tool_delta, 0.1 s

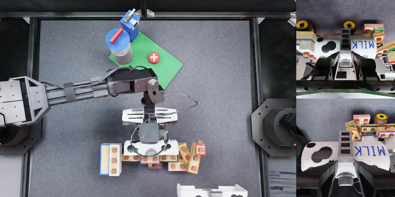R 165 594 -208, 0 82 57, -100 -1 1, 26. L 9 706 -42, 1 70 -71, 100 0 2, 26. Camera 844, 0 99 12, 100 0 0

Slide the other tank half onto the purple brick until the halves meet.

R500500500500500500474 L484499496499499504474
